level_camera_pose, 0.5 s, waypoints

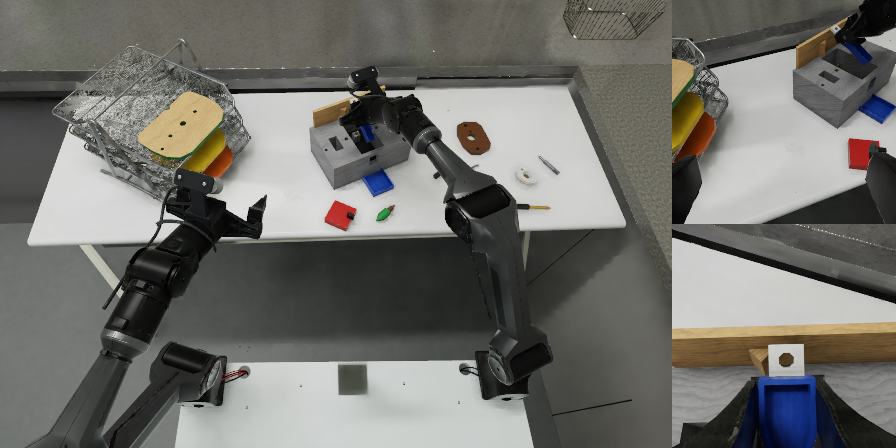R 64 737 727, -34 65 68, 90 1 44, 30. L -170 603 388, 25 46 85, 96 3 -29, 100. Camera 895, 1 87 49, 100 -1 0
R516684432466565568590501544030 L457651347525546585596503471100

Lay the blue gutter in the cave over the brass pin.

R516687431467566567590501544019
